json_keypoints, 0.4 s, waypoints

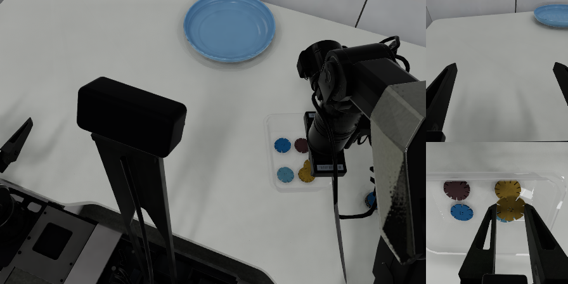R 262 -171 52, 0 1 -100, -92 -40 -1, 28. L 123 325 116, 100 -3 -3, -3 -100 -6, 97. Camera -92 -132 690, 45 18 -87, 37 -93 0
{"right": {"points": [261.7, -172.7, 171.5, 284.1, -161.9, 51.7, 239.7, -181.0, 51.4]}, "left": {"points": [3.1, 328.9, 119.6, 121.0, 266.7, 112.2, 125.0, 383.4, 119.4]}}

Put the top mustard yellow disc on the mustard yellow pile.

{"right": {"points": [261.8, -169.8, 152.8, 283.8, -160.5, 32.9, 240.9, -178.9, 32.7]}}
